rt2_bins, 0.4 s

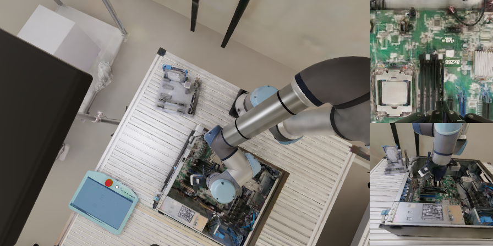R 401 -58 70, 0 -3 -100, 100 -6 0, 3. Camera 290 -248 1028, -7 -2 -100, -42 91 1

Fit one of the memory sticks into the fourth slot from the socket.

0 128 128 124 128 128 128 255
